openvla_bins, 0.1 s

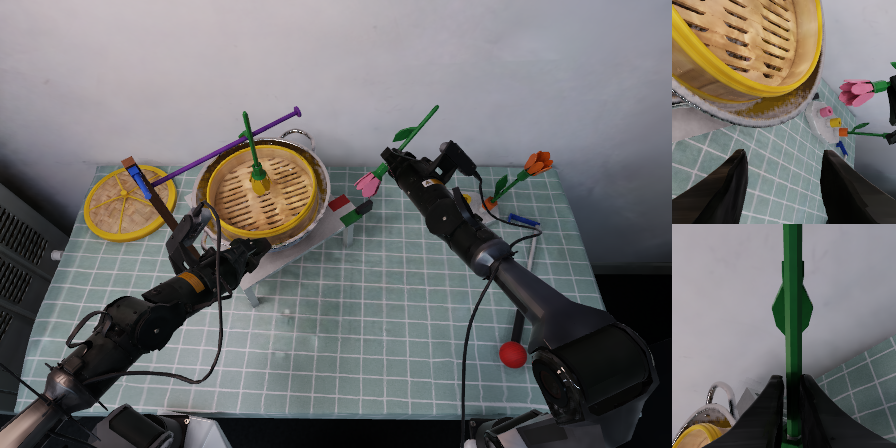R 117 -129 765, -27 -57 78, 70 43 56, 7. L -133 45 663, 49 -34 81, 59 -55 -59, 39. Camera 849, 0 -50 -87

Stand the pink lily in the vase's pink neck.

132 130 129 120 120 137 0 128 128 128 128 128 128 102
